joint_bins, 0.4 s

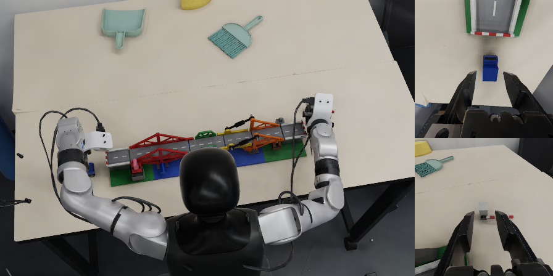R joints -38 -52 5 27 54 29 -3, 415 -340 67, 87 -15 -47, -17 -98 -2, 33. L joints -90 76 -90 37 -17 -1 -77, 300 316 71, 0 0 -100, -99 -11 0, 46. Camera -355 48 1332, 48 -5 -87, -10 -100 0

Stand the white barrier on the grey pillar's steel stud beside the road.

107 137 137 167 114 114 144 102 128 128 128 128 128 128 128 141
